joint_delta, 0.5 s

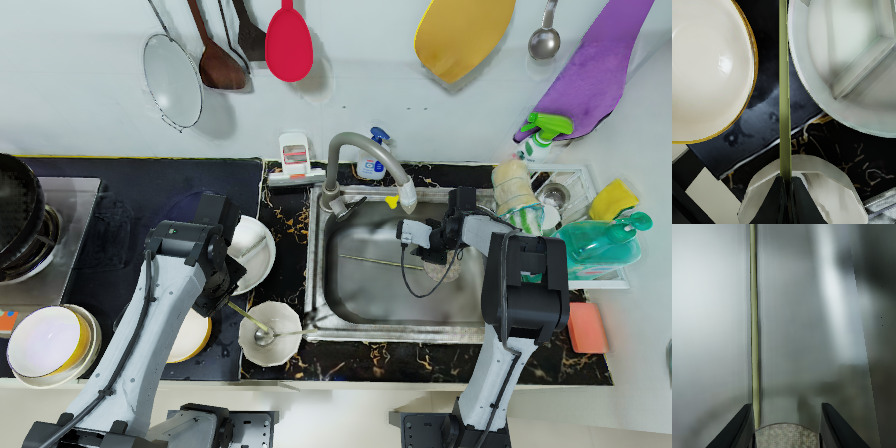R joints -5 128 74 -27 -24 -86, 419 -199 117, 19 39 -90, 98 -15 14, 31. L joints -7 83 70 -78 -8 -62, 236 226 321, 0 15 -99, 82 -57 -9, 4. Camera 63 14 1003, 43 -1 -90, 1 -100 1

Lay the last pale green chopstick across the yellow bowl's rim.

R504508480502484509501 L670406369585334347496
